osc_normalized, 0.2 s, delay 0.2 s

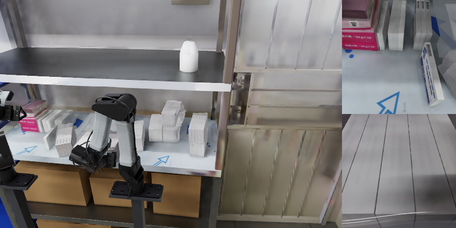R 182 -101 35, 90 0 -43, 1 -100 1, 67. L 189 325 230, 83 1 -55, 2 -100 2, 98. Camera -750 -506 783, 88 10 -47, 11 -99 0

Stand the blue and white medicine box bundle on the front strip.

[0.000, -0.002, 0.000, 0.000, 0.000, 0.000, 0.45, 0.000, 0.000, 0.000, 0.000, 0.000, 0.000, -1.00]
